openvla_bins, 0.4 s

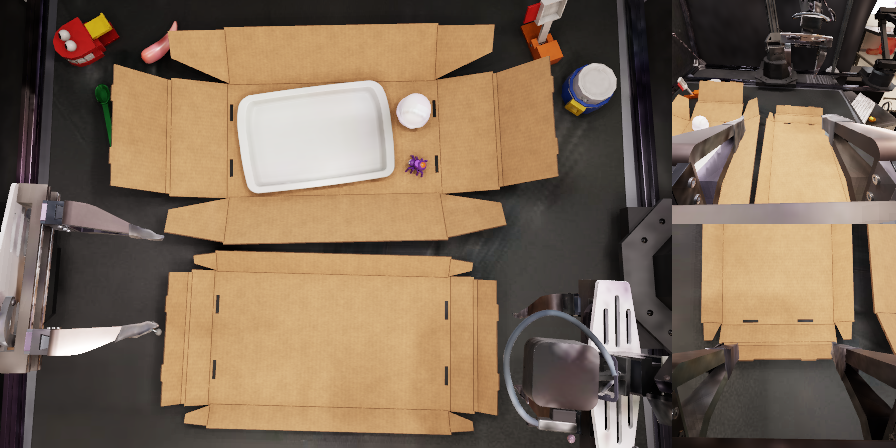R 194 132 537, -47 9 88, 3 -99 12, 68. L -160 49 445, 98 6 21, -2 98 -19, 68. Camera 717, 0 -12 -99

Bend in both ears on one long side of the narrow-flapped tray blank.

128 128 128 128 128 128 255 127 165 168 127 48 151 253
